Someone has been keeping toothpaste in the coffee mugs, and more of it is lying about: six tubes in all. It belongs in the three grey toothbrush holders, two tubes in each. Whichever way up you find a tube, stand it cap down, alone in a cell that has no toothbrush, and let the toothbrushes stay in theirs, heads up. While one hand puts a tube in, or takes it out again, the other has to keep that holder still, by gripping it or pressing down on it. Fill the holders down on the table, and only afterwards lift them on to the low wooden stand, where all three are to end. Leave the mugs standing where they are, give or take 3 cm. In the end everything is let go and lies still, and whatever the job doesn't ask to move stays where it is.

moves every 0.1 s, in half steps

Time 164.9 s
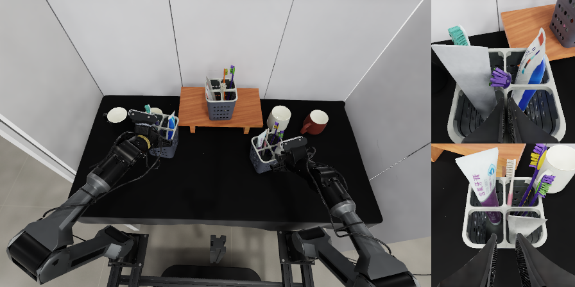C560 R560680344479570569595497532018 L454661357511569571598503482003

L538378556510488493497
L542412571508486493497
L541434580509486494497
L534450575511486496497
L537460575511488496497
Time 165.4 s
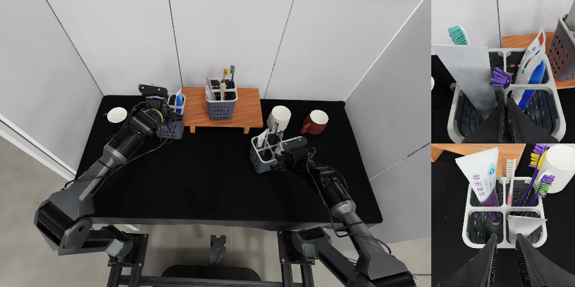C560 R560680344479570569595497532018 L462650370504570571600503491003

L540466577511488496497
L538468573511490496497
L545476571511490496497
L552482568511492496497
L542480554514494495497
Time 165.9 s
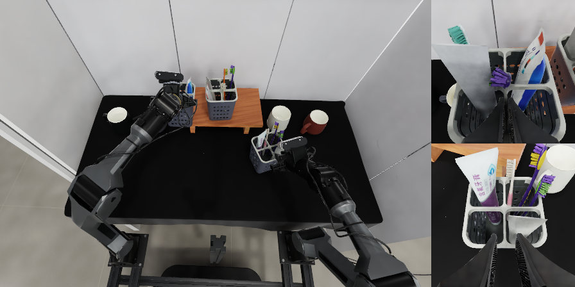C560 R560680344479570569595497532018 L471651384499571571600503499003

L541484545514498495497
L537484540512498494497
L528484543512500494497
L516484542512500494497
L506480532514500495497
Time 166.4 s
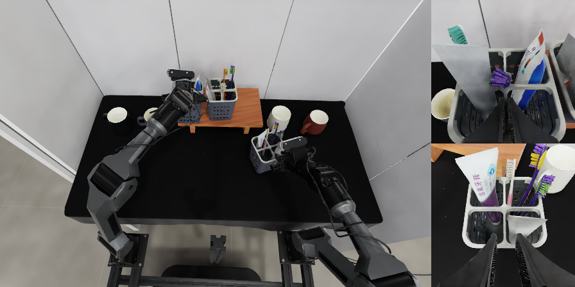C560 R560680344479570569595497532018 L477656390498571570600503500003

L503480527514500495497
L499484524515502494497
L499486524514502495497
L500490520514502495497
L501494516511500496497
